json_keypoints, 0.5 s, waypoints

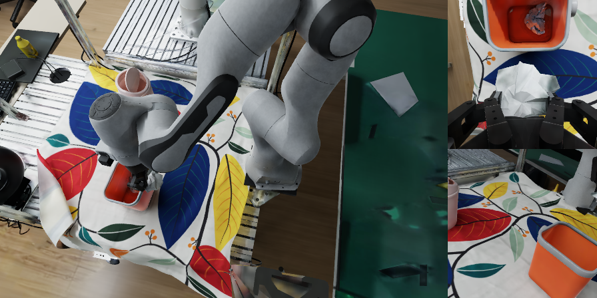R 346 199 250, -6 12 -99, -3 -99 -12, 49. Camera 69 386 998, 10 -41 -91, -97 -23 0
{"arm": {"points": [352.9, 183.8, 368.7, 346.7, 232.9, 254.1, 344.6, 164.3, 245.7]}}

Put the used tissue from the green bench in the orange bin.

{"arm": {"points": [433.3, 178.5, 346.7, 424.5, 210.3, 230.4, 423.9, 181.2, 226.2]}}
